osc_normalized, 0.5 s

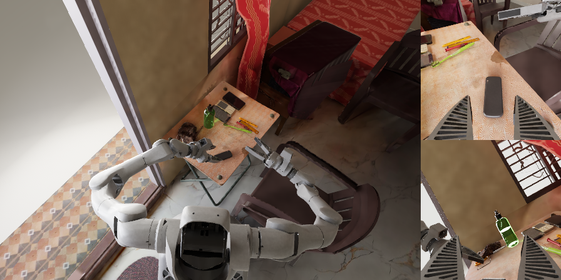R 551 -209 157, 57 82 10, 74 -46 -48, 118. L 521 -28 64, 33 -62 -71, -89 -46 -1, 81. Camera -123 -3 1322, 50 1 -86, 7 -100 3

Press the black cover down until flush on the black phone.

[0.000, 0.000, 0.000, 0.000, 0.000, 0.000, -1.00, -0.039, 0.087, 0.043, -0.005, 0.008, 0.000, -0.40]
